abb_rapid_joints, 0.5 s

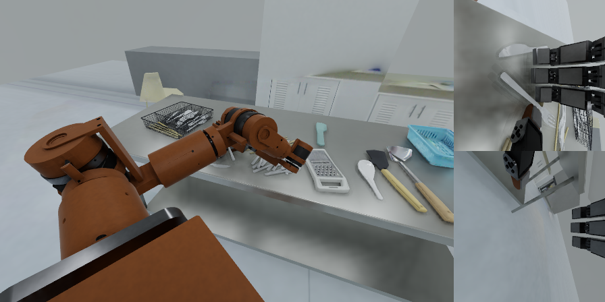R joints 109 -81 -140 -45 -98 95 148, 501 -437 -225, 58 13 -80, -15 99 5, 114, tips -129 -30 147, -227 -163 111, -203 -195 109, -176 -221 96. L joints -13 97 -103 52 -88 -128 60, 500 625 12, -2 15 -99, -90 42 8, 13, tips -133 70 119, -117 88 115, -86 108 115, -63 132 104. Torso joints 385. Base. Head 53 35. Camera 57 44 513, 50 65 -57, 80 -60 0
T_ROB_R: MoveAbsJ [108.9,-80.5,-140.4,-45.4,-98.3,94.6,147.8], vmax, fine, tool0;
T_ROB_R: g_MoveTo 114.0;
T_ROB_R: Set_thumb [-129.1,-29.8,147.3];
T_ROB_R: Set_index [-226.7,-162.5,111.1];
T_ROB_R: Set_middle [-203.2,-194.6,108.5];
T_ROB_R: Set_ring [-176.0,-220.9,95.5];
T_ROB_L: MoveAbsJ [-13.4,97.5,-103.2,51.8,-88.1,-128.5,59.8], vmax, fine, tool0;
T_ROB_L: g_MoveTo 13.5;
T_ROB_L: Set_thumb [-133.4,69.6,118.8];
T_ROB_L: Set_index [-116.5,88.3,114.9];
T_ROB_L: Set_middle [-86.5,107.8,114.6];
T_ROB_L: Set_ring [-63.1,131.6,103.9];
Set_torso [385.0];
Set_base [0.0,0.0,0.0];
Set_head [52.9,34.7];

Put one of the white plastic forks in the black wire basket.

T_ROB_R: Set_thumb [-129.0,-29.9,147.3];
T_ROB_R: Set_index [-226.6,-162.5,111.2];
T_ROB_R: Set_middle [-203.0,-194.4,108.8];
T_ROB_R: Set_ring [-175.3,-220.4,96.1];
T_ROB_L: MoveAbsJ [-17.7,97.9,-102.4,55.6,-90.3,-127.9,60.1], vmax, fine, tool0;
T_ROB_L: g_MoveTo 12.6;
T_ROB_L: Set_thumb [-132.9,69.0,119.7];
T_ROB_L: Set_index [-116.1,87.9,114.8];
T_ROB_L: Set_ring [-63.6,132.2,104.2];
Set_head [52.8,34.7];
